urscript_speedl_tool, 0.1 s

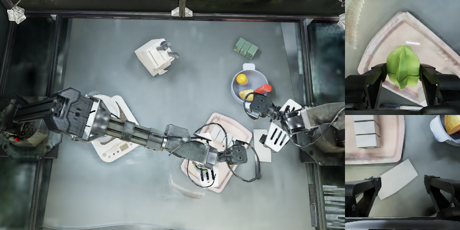R 292 978 246, -19 98 11, 54 0 84, 63. L 112 1025 156, 19 98 3, -13 -1 99, 47. Camera 1064, 1 96 29, 100 -1 0

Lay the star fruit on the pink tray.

speedl(in_tool([-0.002, -0.003, 0.000, 0.00, 0.00, 0.00]), a=5) # right
rq_move(0) # right
speedl(in_tool([0.000, 0.003, 0.036, -0.01, 0.02, -0.01]), a=5) # left
rq_move(119) # left
